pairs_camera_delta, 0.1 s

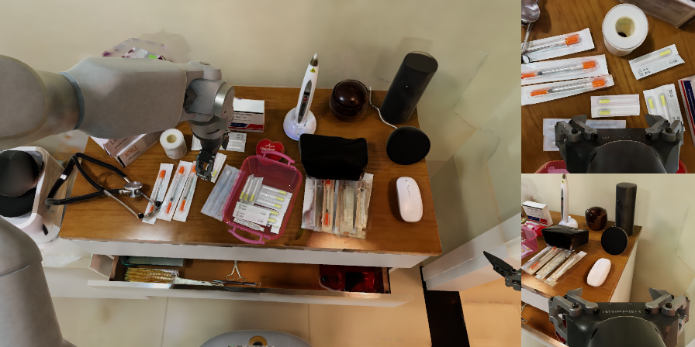R 459 128 701, -30 -40 87, 94 -30 18, 102. L -109 -23 929, -1 40 91, 37 -85 38, 91. Camera 852, 0 -44 -90

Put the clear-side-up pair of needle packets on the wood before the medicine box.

L: position x=-1 y=-14 z=-39 rotation rx=-0.2 ry=+0.0 rz=-0.1 grip=-1
